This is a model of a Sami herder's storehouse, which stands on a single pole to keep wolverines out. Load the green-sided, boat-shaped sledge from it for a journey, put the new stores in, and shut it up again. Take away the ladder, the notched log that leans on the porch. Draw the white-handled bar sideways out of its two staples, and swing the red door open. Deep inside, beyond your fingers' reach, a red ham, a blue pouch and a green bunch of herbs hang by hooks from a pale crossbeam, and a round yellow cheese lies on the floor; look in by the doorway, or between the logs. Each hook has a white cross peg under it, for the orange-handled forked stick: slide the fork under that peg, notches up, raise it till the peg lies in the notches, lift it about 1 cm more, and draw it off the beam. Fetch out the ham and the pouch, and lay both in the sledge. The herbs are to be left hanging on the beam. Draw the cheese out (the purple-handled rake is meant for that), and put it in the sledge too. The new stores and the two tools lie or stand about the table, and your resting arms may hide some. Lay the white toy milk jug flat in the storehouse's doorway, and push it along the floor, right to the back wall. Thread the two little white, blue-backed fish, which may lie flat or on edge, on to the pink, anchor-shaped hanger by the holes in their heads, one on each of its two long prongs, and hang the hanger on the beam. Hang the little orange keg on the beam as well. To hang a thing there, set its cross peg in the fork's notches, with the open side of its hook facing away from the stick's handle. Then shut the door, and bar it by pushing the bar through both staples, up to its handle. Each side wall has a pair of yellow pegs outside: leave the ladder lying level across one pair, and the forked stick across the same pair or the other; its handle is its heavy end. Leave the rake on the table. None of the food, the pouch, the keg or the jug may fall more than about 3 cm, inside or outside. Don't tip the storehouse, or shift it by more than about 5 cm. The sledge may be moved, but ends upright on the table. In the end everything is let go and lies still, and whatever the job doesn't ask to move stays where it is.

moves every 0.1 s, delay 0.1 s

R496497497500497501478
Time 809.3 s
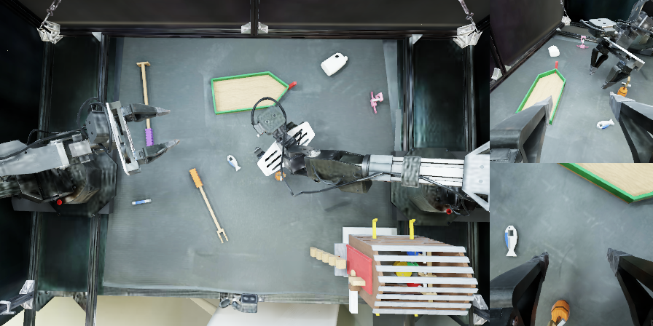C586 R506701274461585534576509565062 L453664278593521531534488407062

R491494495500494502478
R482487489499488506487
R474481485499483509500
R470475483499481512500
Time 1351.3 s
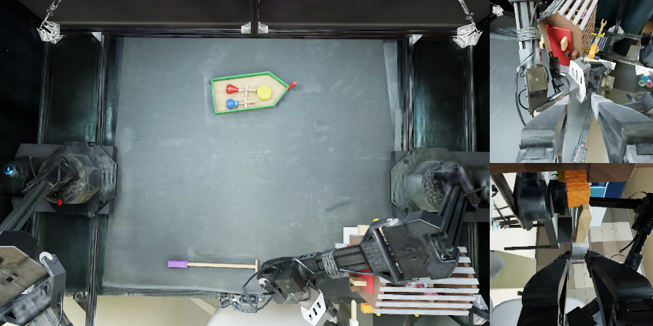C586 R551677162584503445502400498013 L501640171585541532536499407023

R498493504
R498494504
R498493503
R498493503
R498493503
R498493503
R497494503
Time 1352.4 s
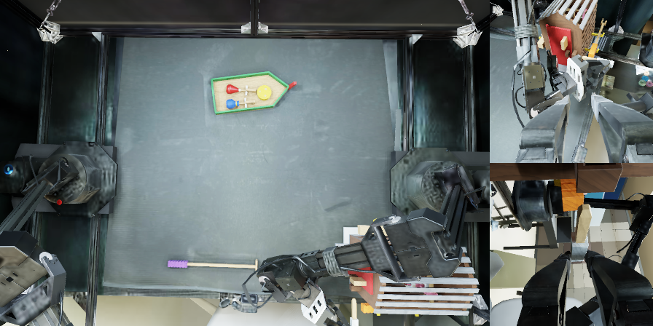C586 R551676164584503445503400499013 L500640171585541532536499407023

R499498501
R499498500
R499498501
R499498500
R499498501
R499498501
R499498500
R499498501
R499498501
R499498500
R499498500
R499498501
R499498501
R499498502
R500498502
R500498505
R500497507
R499498509
R499497509
R500498506
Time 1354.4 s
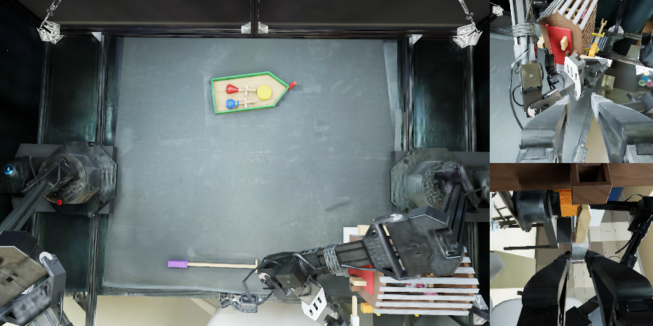C586 R551675165583503445502400499013 L500640171585541532536499407023

R500499503
R500499502
R499499502
R499499502
R499498501
R499499501
hold
R499498501
R499498501
R499498501
R499498501
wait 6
R500501502
R500501503
R500501505
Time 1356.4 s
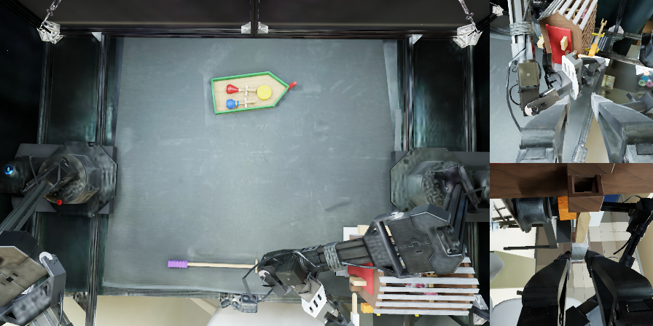C586 R551675167583502445502400499013 L500640171585541532536499407023

R501501507
R500501509
R500501510
R501501508
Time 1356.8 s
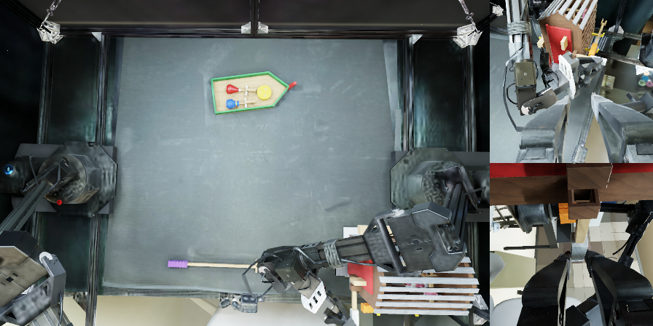C586 R550675169583502445502400499013 L500640171585541532536499407023

R502501507
R501500508
R501501507
R501501508
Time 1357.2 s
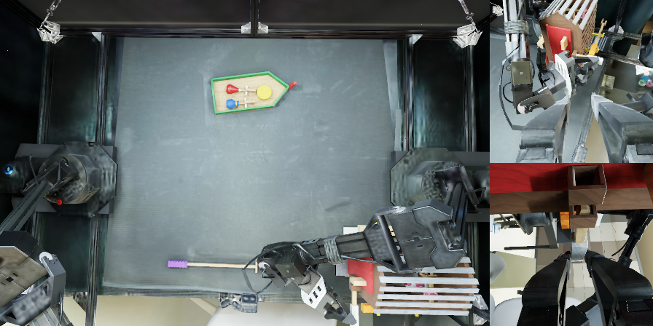C586 R550675171583503445502400499013 L500640171585541532536499407023

R501501508
R501501507
R501500508
R501501508
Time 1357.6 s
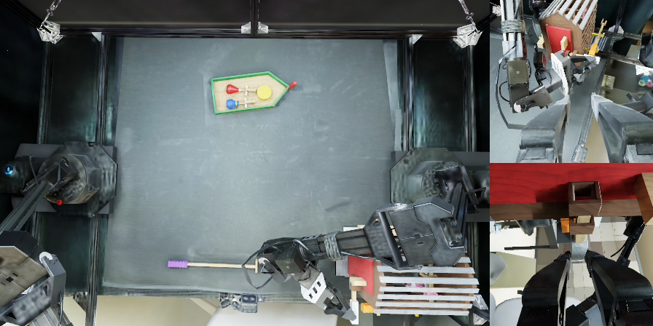C586 R550675173583503445502400499013 L500640171585541532536499407023

R501501507
R501501507
R501501508
R501501507
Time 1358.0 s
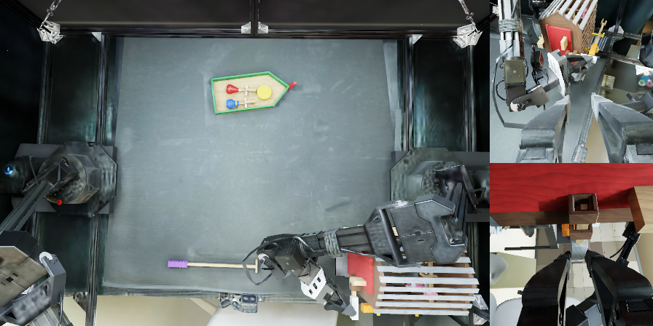C586 R550675176583503445502400499013 L500640171585541532536499407023

R501501508
R501501509
R501501508
R501501505
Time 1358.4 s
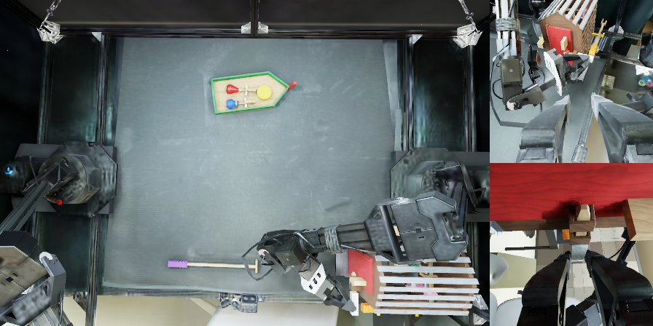C586 R550675178583503445502400499013 L500640171585541532536499407023

R501501502
hold
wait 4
R500501500500500499515
R500501500500500499515
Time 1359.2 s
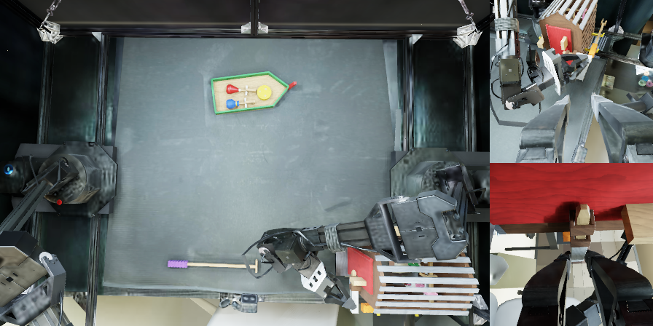C586 R551675179583503445502400499014 L500640171585541532536499407023

R501500500500500499513
R500501500
hold
hold
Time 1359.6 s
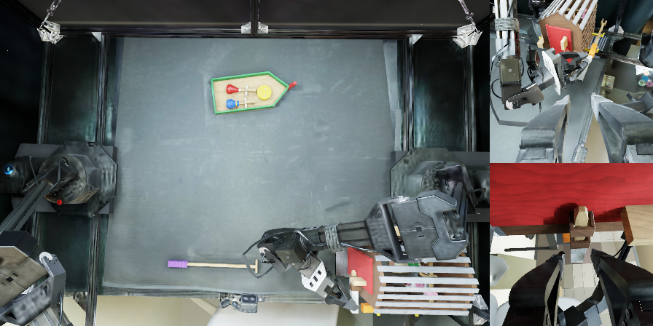C586 R551675179583502445502400499027 L500640171585541532536499407023

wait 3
R496501500
R494501500
R487501499
R482502499
R475500499
R474500499
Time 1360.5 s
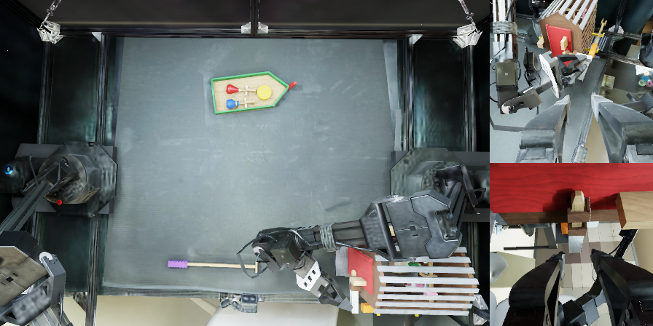C586 R547674179583502445502400500027 L500640171585541532536499407023

R480500499
R483499499
R484498499
R485499499
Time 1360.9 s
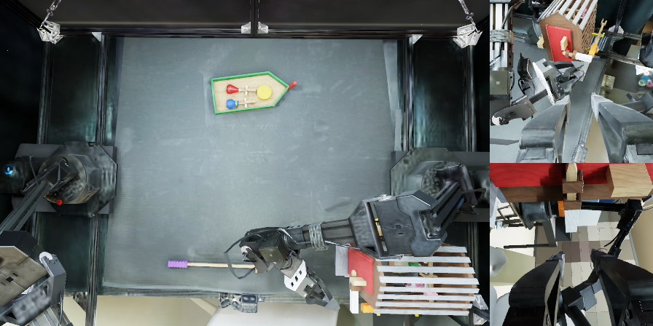C586 R540674179583502445502400500027 L500640171585541532536499407023

R487499499
R489500499
R489500499
R490500498
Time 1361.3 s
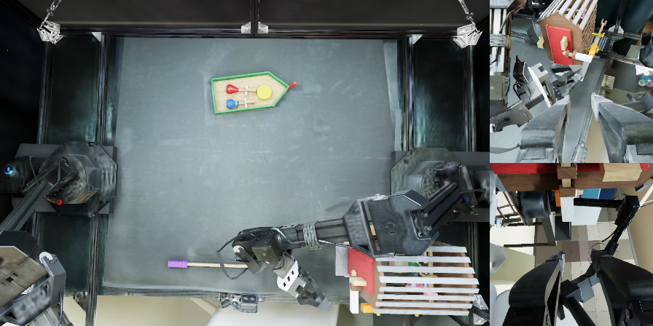C586 R536673179583502445502400500027 L500640171585541532536499407023

R490499499
R492500499
R495501499
R497502499
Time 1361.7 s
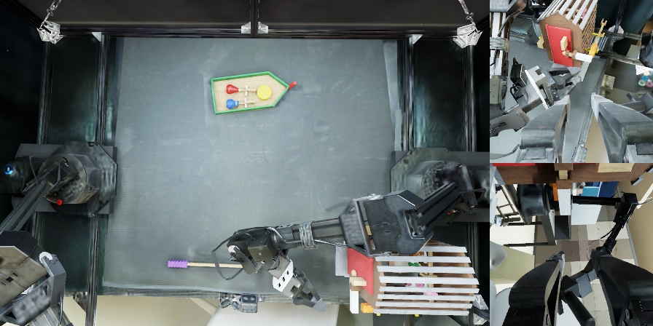C586 R534672179583501445502400500027 L500640171585541532536499407023

R498502498
R498502498
R498501499
R498501499
R498501499
R498501498
R498501498
R498501498
R498502499
R498502499
R498502499
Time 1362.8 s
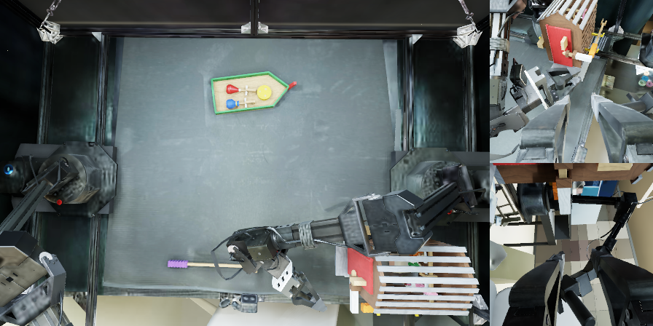C586 R534672179583501445502400500027 L500640171585541532536499407023

R498502499
R499501499
R499501499
hold
R499501499
R499501499
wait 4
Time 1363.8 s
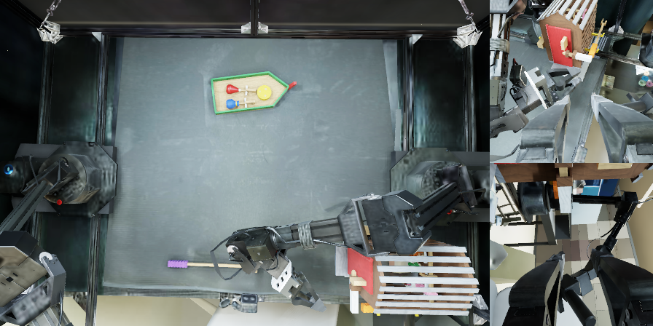C586 R533672179583502445501400499027 L500640171585541532536499407023

hold
hold
hold
hold
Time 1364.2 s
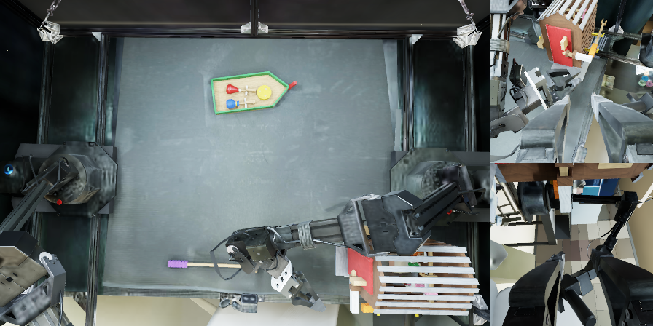C586 R533672179583502445502400499027 L500640171585541532536499407023

hold
hold
hold
hold
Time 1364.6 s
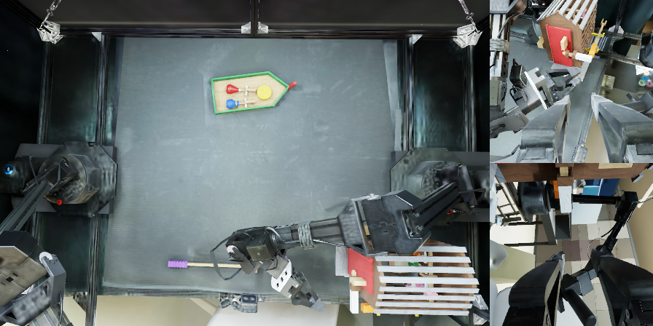C586 R533672179583502445501400499027 L500640171585541532536499407023

hold
hold
hold
hold
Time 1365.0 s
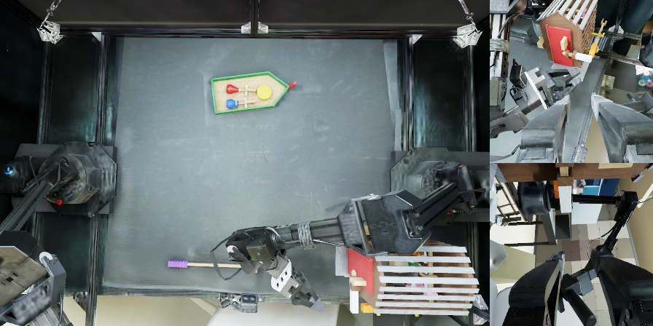C586 R533672179583502445501400499027 L500640171585541532536499407023

done
